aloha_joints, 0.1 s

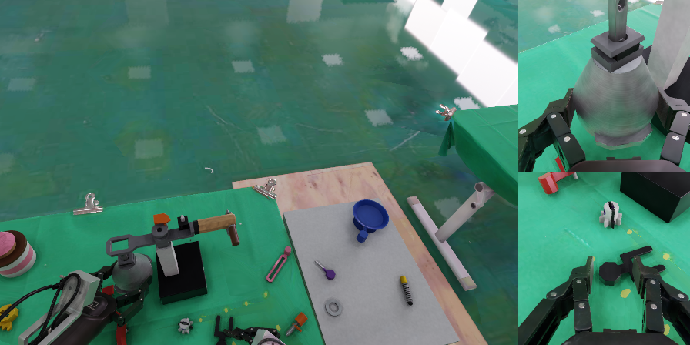R joints 52 -55 -107 44 48 -44 -83, 383 -64 26, 53 69 -50, 79 -61 1, 43. L joints -60 68 123 -27 100 -49 -103, 553 111 72, 76 -49 -42, -54 -84 0, 80. Camera 220 -48 763, 63 -19 -75, -20 -98 7
[-1.049, 1.191, 2.153, -0.469, 1.743, -0.854, -1.799, 0.83, 0.900, -0.956, -1.866, 0.771, 0.836, -0.775, -1.456, 0.45]

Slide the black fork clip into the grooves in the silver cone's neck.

[-1.049, 1.191, 2.153, -0.469, 1.743, -0.854, -1.799, 0.69, 0.891, -0.991, -1.871, 0.713, 0.833, -0.800, -1.433, 0.09]
